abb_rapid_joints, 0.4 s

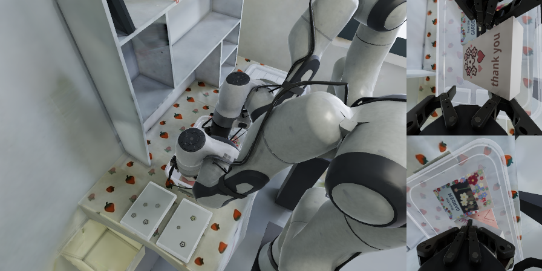R joints 17 4 27 -142 1 158 152, 377 60 145, 11 16 -98, -94 34 -5, 0. L joints -3 -12 -11 -161 -25 159 99, 408 206 140, 15 -17 -97, -99 -1 -15, 85. Camera 153 578 989, 28 -53 -80, -89 -46 0
T_ROB_R: MoveAbsJ [16.6,4.1,27.0,-142.5,1.4,157.6,151.8], vmax, fine, tool0;
T_ROB_R: g_MoveTo 0.3;
T_ROB_L: MoveAbsJ [-2.5,-11.7,-11.1,-161.1,-25.3,158.6,99.4], vmax, fine, tool0;
T_ROB_L: g_MoveTo 85.0;

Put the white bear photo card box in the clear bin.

T_ROB_R: MoveAbsJ [19.8,10.0,24.0,-141.4,-3.3,164.4,156.6], vmax, fine, tool0;
T_ROB_R: g_MoveTo 0.4;
T_ROB_L: MoveAbsJ [-4.9,-7.2,-14.6,-166.4,-27.4,171.8,97.3], vmax, fine, tool0;
T_ROB_L: g_MoveTo 85.3;
